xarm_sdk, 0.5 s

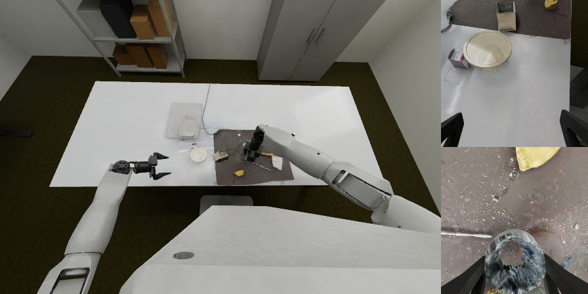R 414 -121 49, -33 11 -94, 33 94 -1, 50. L 327 356 134, 21 -79 -58, -96 -27 1, 89. Base. Head 0 69. Camera 159 62 894, 35 0 -94, 2 -100 0
right.set_servo_cartesian([414.2, -120.9, 48.7, -179.5, -20.2, 160.4])
right.set_gripper_position(477)
left.set_servo_cartesian([326.8, 356.2, 134.1, 179.0, -54.8, -73.7])
left.set_gripper_position(836)
base.move(0.0, 0.0, 0.0)
head.move(0.0, 69.0)

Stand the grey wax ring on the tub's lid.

right.set_servo_cartesian([414.3, -121.5, 66.3, -179.5, -20.2, 160.3])
right.set_gripper_position(422)
left.set_servo_cartesian([327.4, 356.2, 134.4, 179.0, -54.7, -73.7])
left.set_gripper_position(850)
